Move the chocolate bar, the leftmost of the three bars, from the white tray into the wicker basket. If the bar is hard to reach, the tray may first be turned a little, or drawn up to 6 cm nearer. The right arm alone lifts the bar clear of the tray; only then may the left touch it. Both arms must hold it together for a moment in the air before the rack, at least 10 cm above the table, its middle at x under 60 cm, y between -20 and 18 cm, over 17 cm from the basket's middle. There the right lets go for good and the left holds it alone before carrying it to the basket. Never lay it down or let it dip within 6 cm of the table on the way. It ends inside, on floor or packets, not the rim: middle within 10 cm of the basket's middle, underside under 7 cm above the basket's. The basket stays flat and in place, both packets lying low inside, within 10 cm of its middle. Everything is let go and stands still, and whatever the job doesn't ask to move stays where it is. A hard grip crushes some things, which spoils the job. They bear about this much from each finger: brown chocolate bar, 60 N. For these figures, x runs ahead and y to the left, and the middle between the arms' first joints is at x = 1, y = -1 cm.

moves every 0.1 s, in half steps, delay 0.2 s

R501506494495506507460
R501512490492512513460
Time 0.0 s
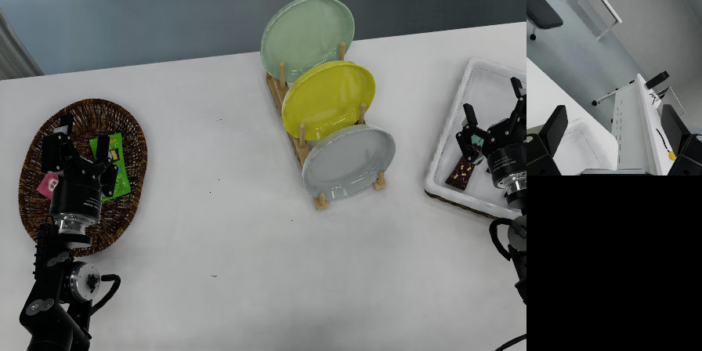C572 R594735367487510599562423516087e606697252 L428737350501502600459409502088e432697233

R500520482488516521469
R501526476483520526488
R499532472483520528500
R499534470483522528500
R499536470483522528500
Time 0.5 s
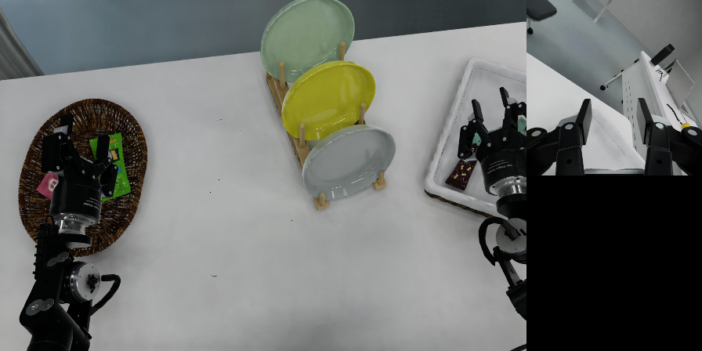C572 R595739363500520598577437513046e606700247 L428737350501502600459409502088e432697233

R497534471485522528500
R499534472485522528500
R497534471483522528500
R499536472483522528500
R497534473485522528500
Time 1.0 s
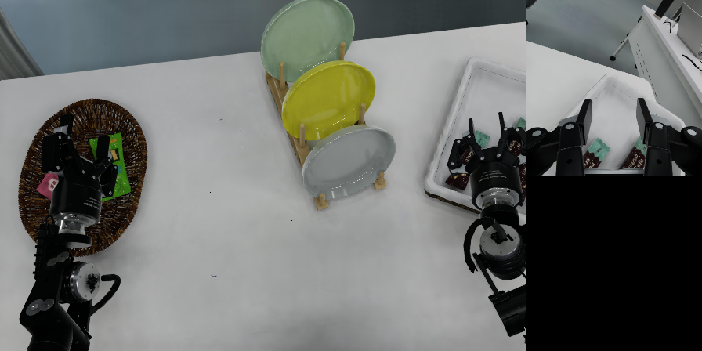C572 R596748356513536592592460503046e603705242 L428737350501502600459409502088e432697233

R497536473483522528500
R497536473483522528500
R499532478485522528500
R498532480483524528500
R498528484483524528500
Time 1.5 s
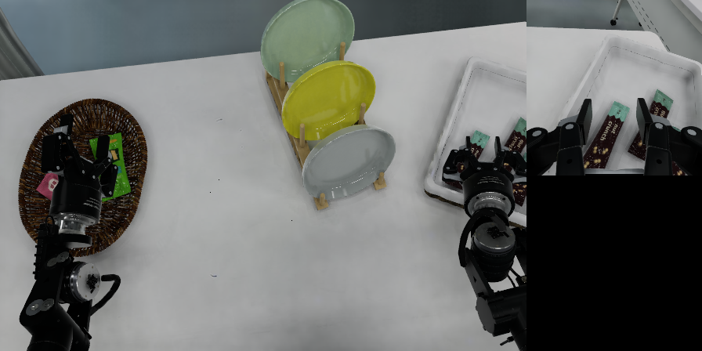C572 R597756350520554582598483488046e599708240 L428737350501502600459409502088e432697233

R493520489485520526500
R495512493492512515500
R496510496492514517500
R499514494488518521500e496494518
R496508498490512517500e500492516
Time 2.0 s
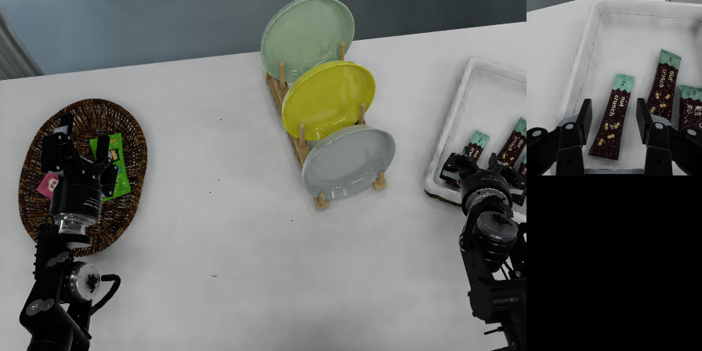C572 R597762346521567571596500472046e594708242 L428737350501502600459409502088e432697233

R500506498490514517500
R503510494485520522500
R496504500492512515500
R496502502495510511500
R496510498492512515500
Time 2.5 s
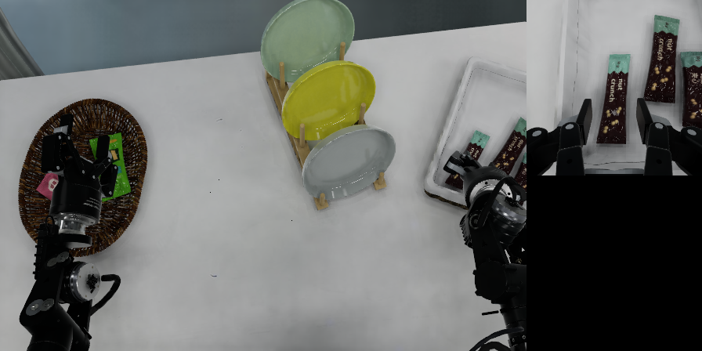C572 R597764345518577561590512459046e592707245 L428737350501502600459409502088e432697233

R496504500495508511500e507492513
Re511494507
R506498503
hold
hold
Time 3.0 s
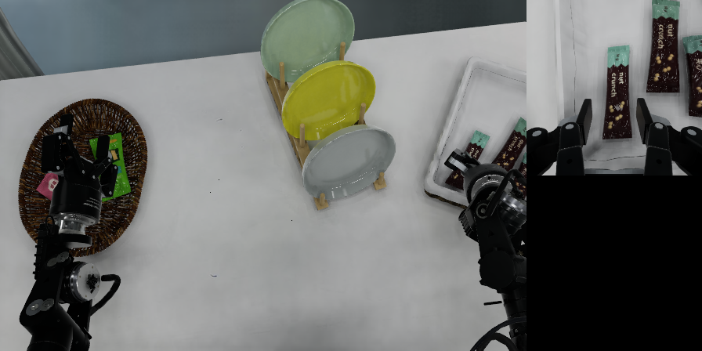C572 R597766344516581557587517453046e592706248 L428737350501502600459409502088e432697233

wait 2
R499508506498500500500
R499518512494500499500
R499526512492500499500
R499528512492502499500
R499528508490502499500
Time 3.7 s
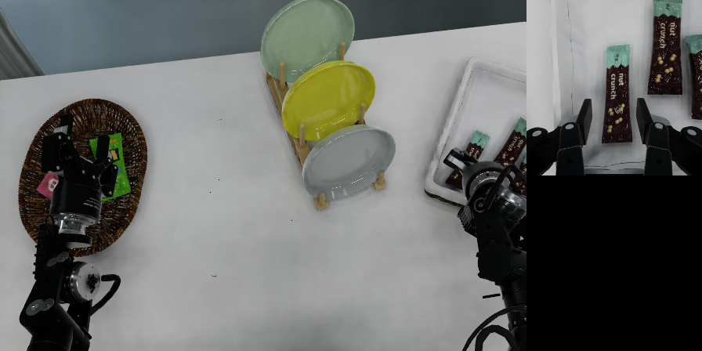C572 R597770346516583554587514452046e590703252 L428737350501502600459409502088e432697233

R495524506492500501500
R496512504
R498512500
R498514500498500500500
R498514500e503488512
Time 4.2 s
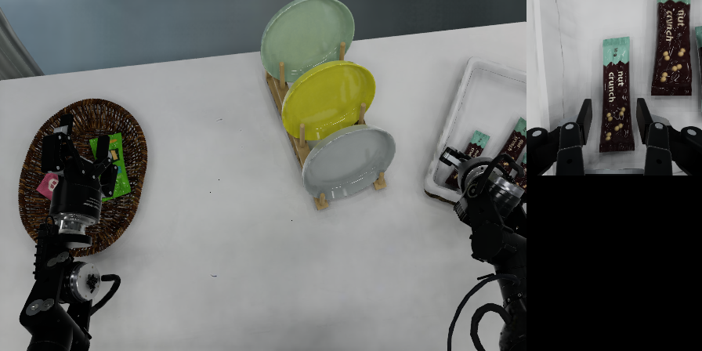C572 R596774347516585550586513451046e589700258 L428737350501502600459409502088e432697233

R498510502
R506510501
R502508500
R500508500
R498510500
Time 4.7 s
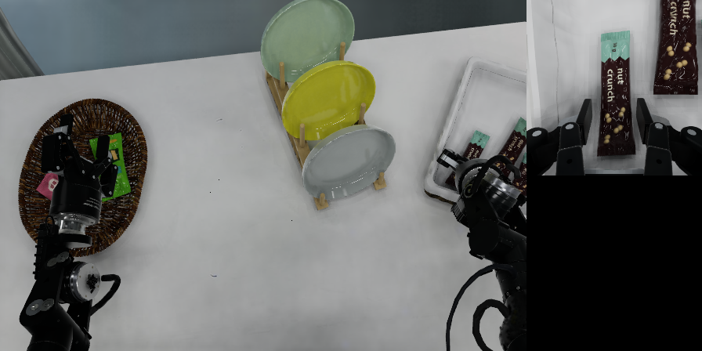C572 R597777347516586549586512450046e588698260 L428737350501502600459409502088e432697233

R498508498
hold
hold
hold
hold
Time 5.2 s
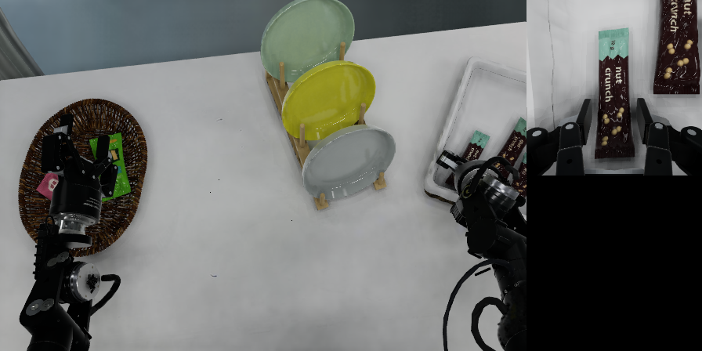C572 R596778347516586549586512451046e588697261 L428737350501502600459409502088e432697233

hold
R500500500500500500460
R500500500500500500460
R500500500500500500468
R500500500500500500469
R500500500500500500469
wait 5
R500486500 L507498495498502502500
R500474500 L514498487496506502500
R502460498504494496490 L521496478494510501500
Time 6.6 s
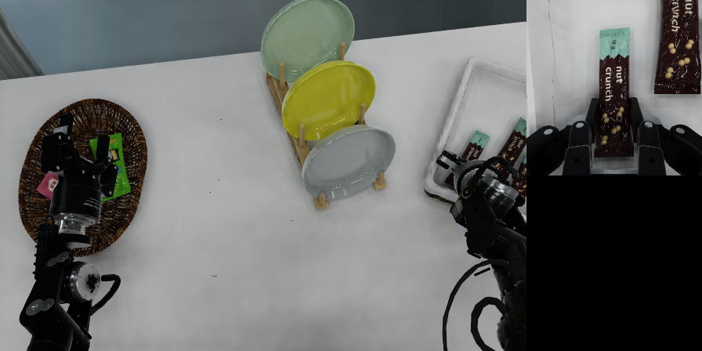C572 R596777347516586549586512451033e589698259 L429736350501503600460409503088e431697232

R503454494509486493490 L526498471492510503500
R501448490513476489490 L530496467491510505500
R502446486516470486490 L532496463492510503500e477496459
R500440482516470484490 L534496464492510503500e479496459
R495436477516470484490e566502449 L535498462492510503500
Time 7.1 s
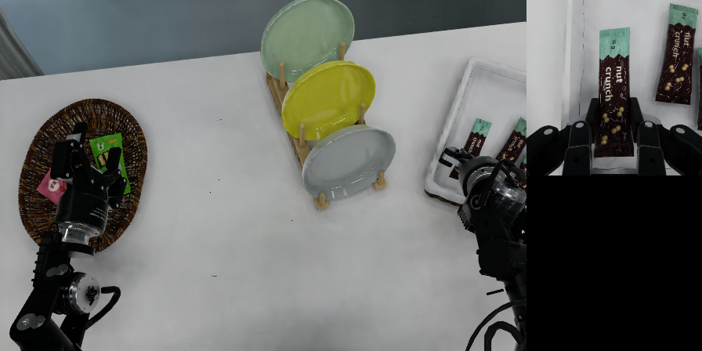C572 R594764347513579559594510467033e597703250 L436735344510509599463408512088e425694225

R485438472516470484490e564494453 L534496466492512503500
R483442470514472483490 L532496467492510503500
R489462477509482489490 L521498478494506503500
R479468475509482489490 L523500476494508503500
R465464468510476487490 L527498473492508503500
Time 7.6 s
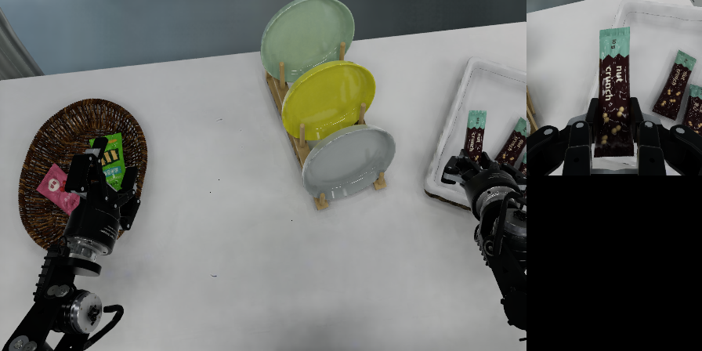C572 R590749341506570571600501491033e609703239 L445734336518516597466408521088e420692219

R471472474507480491490 L521498478494506501500
R469478474507482489490 L523498478496508502500
R453474468510476485490 L529500475494508503500
R461482475507480491490e519490490 L524500481494506501500
R462486478507482489490 L525500479494508501500
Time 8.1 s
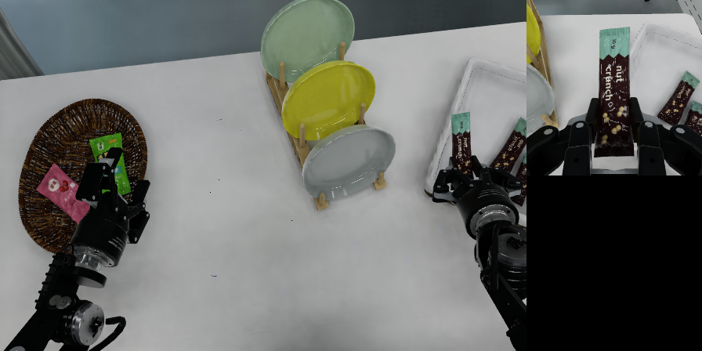C572 R580742335499563578599490510033e613702234 L451733330524521595470409528088e418689216

R449484472510478485490 L529500473494510503500
R456488477507482491490 L524500481496506504500
R458490479507482491490 L524500481494506503500
R444488475510476485490 L533500476492508503500
R452492480507480491490 L524498481496508502500
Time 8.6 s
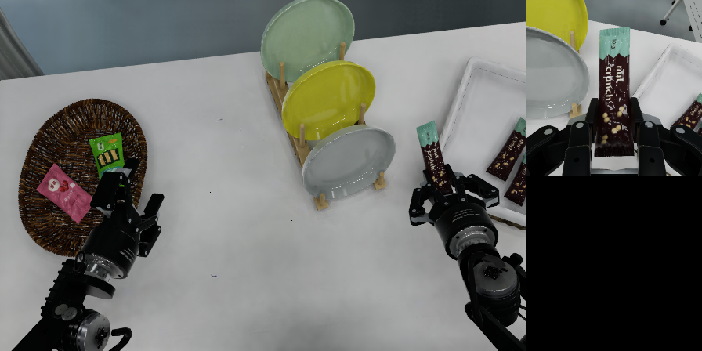C572 R569738330492558581595478525033e616701233 L458733326529527592474410534088e416687215

R453492485507480491490 L524500481496508502500
R442490481510476485490 L531502477494508503500
R452492482507482489490e490506501 L526500483494506501500
R451494484507482491490e488508503 L528500483496508502500
R438498479508476487490 L533500480494508503500
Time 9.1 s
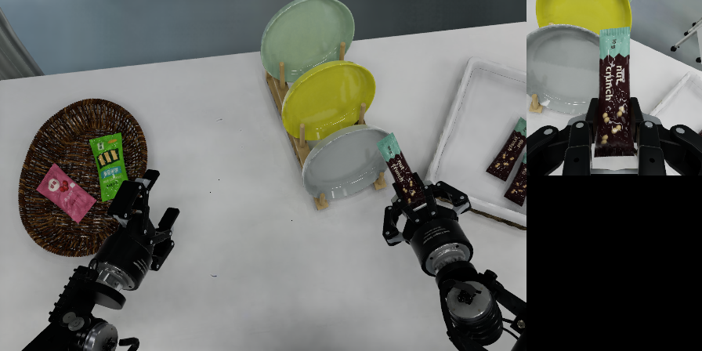C572 R556736325482553583585466540033e616700235 L465733320535532588478411541088e415685214

R449498484505480491490 L528500485496508504500
R449492488505482491490 L528498487496508502500
R437494485508476487490 L534500484494508503500
R447496488505480491490 L530498487496506502500
R451496490505482489490e482504516 L531498490496508502500
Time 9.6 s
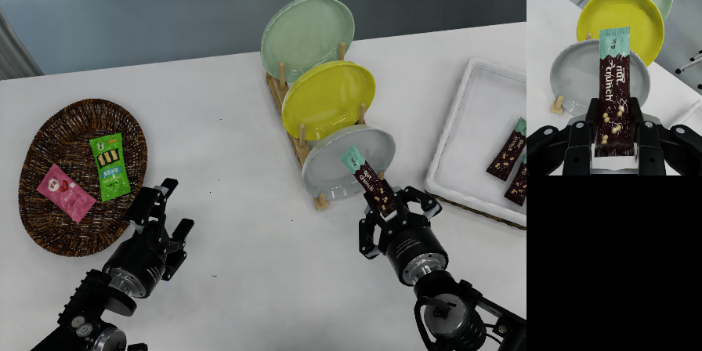C572 R542736320472551582572455553033e613701238 L472733316540537584483413547088e414684215

R439498487508476485490e477504524 L538504486494510503500
R447498488505482493490 L531500490496508502500
R455498493505482491490 L535500492496508502500
R447500490508474485490 L543504491494510503500
R445498492508468483490 L553504492492512501500
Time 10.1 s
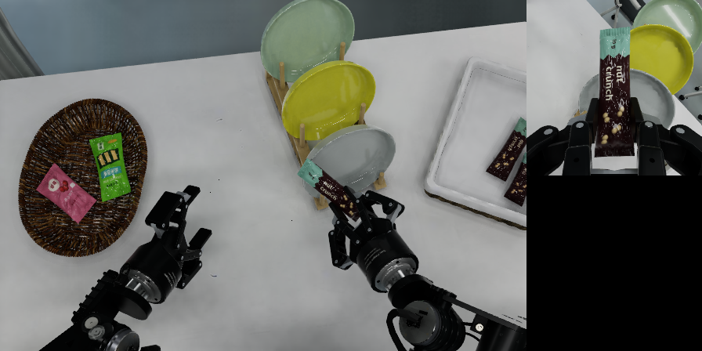C572 R529736317463550578557445561033e610700244 L480734313544542579487415552088e415684218

R452496495508470483490 L551504496492512501500
R462496498508470483490 L544504499494512503500
R466498498508468483490e498454556 L538504504494510503500
R474496501508470483490e500448556 L532502506496508502500
R477494503506472483490 L527502507498506502500
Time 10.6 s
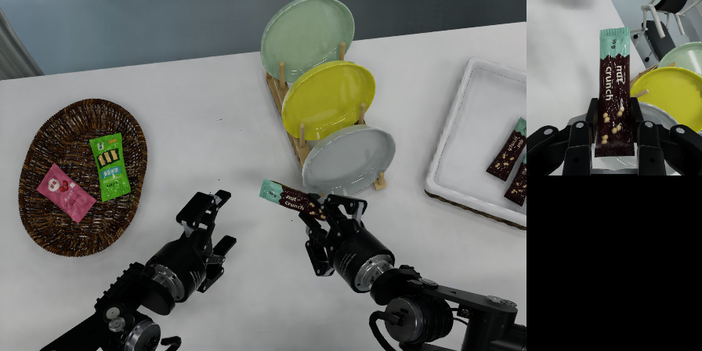C572 R517736314450552569529435570033e608694255 L491736311550549571495419559088e418686223

R487494505503482488490 L518502504
R489496505505482491490 L516502504
R488500501505478489490 L514504504
R492498503503482490490 L514502504
R492496503503484492490 L512502503
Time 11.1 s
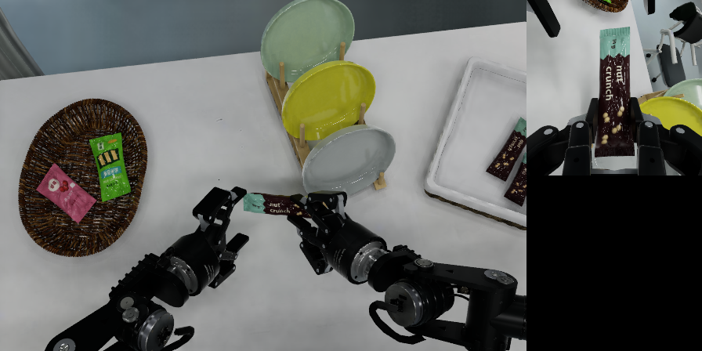C572 R512736314442556558504430572033e607684264 L496737313552550569497420560088e420687227

R490498501503482490490 L514502504
R494498503503490494490 L510502503
R495498506 L508502503
R492500499e491492509 L508504503
R492500497e493492509 L508502503
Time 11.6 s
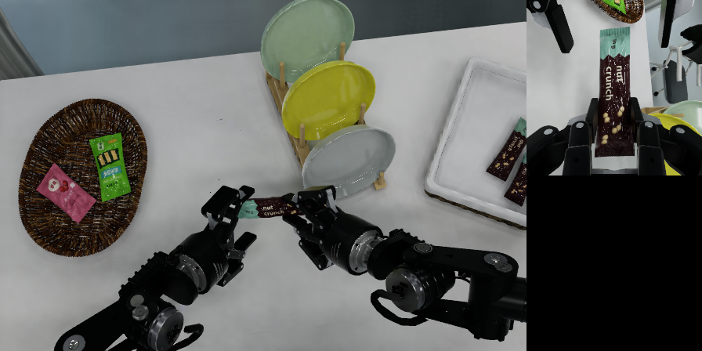C572 R510736314439558554495429570033e606680267 L498737313552550569497420560088e422689229

R496498502 L504500502
hold
hold
hold
hold
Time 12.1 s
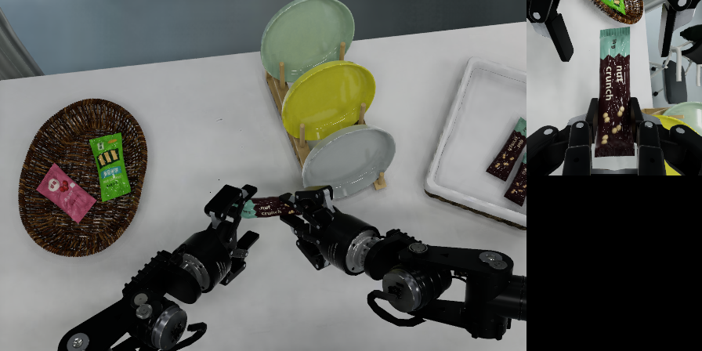C572 R509736314439558554495429570033e605679268 L499737314552550569497420560088e422689229

L500500500500500500460
L500500500498500500460
L500500500498500500460
L500500500500500500460
L500500500500500500460
L500500500500500498469
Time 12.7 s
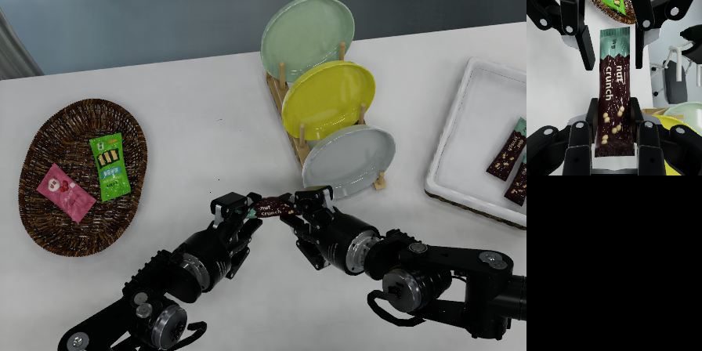C572 R509736314439558554495429570033e605679268 L499738314552550569498420560031e422689229

L500500500500500498470
L500500500500498500470
L500498500500498500470
hold
hold
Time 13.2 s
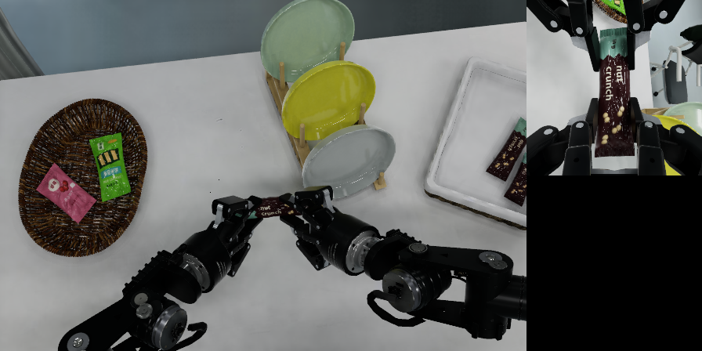C572 R509736314439558554495429570033e605679268 L499738314552550569497420560031e422689229

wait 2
R500500500500500500531
R502500500500500500531
R502500500500500500526
R502500500500500500508
hold
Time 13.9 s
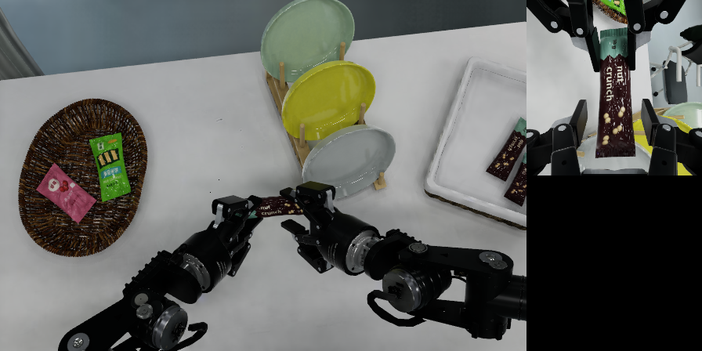C572 R509736314439558554495429570061e605679268 L499737314552550569497420560031e422689229

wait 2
R504498498
R510496497500502500500
R519494496500504500500 L482502498496494496490
R525496495498506498500 L466500498495488493490
R527496495 L442502499491478489490
